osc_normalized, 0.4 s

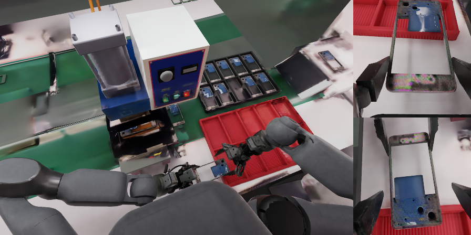R 192 -240 112, 0 57 -82, 100 0 0, 87. L 187 -159 72, 0 -82 -57, -100 0 0, 76. Camera 95 -4 880, 44 -16 -88, -34 -94 0

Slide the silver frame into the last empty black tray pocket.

[-0.015, 0.113, -0.197, 0.000, -0.007, -0.022, -1.00, 0.000, 0.000, 0.000, 0.000, 0.000, 0.000, -0.44]
